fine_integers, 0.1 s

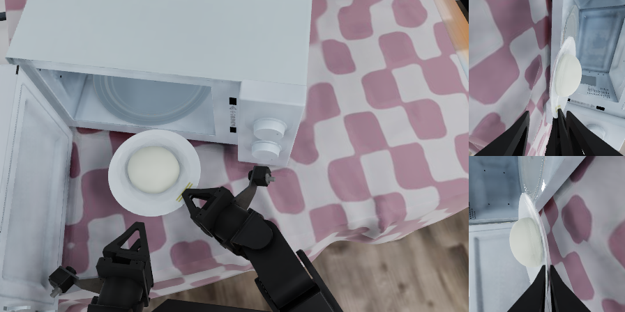R 320 142 96, 48 78 -41, -16 -37 -91, 5. L 239 209 109, 91 2 -42, 42 1 91, 40. Camera 110 41 795, 38 5 -92, 12 -99 0
31990,14228,9606,-19479,4959,-3953,458,23861,20857,10870,15109,15361,9828,4009

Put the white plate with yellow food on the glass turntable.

31969,14820,9298,-19526,5012,-3761,42,23865,20896,10878,15136,15336,9840,4043
